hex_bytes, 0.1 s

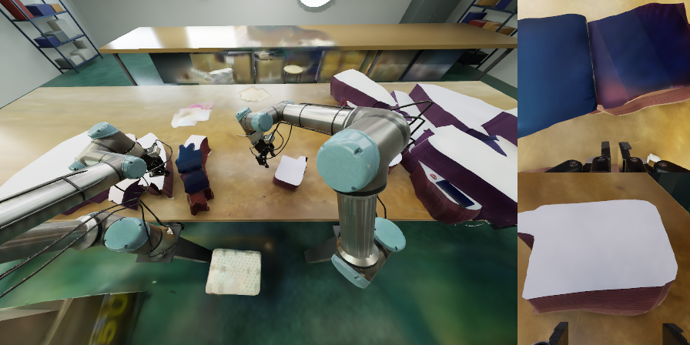R 63 652 525, 45 86 -23, -46 0 -89, 85. L -498 634 435, 22 97 5, 22 1 -98, 11. Camera 777, -1 82 57, 100 1 0

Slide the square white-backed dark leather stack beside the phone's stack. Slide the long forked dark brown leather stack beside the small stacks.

7D98008417FE81F8010917F8801846800800800FFF
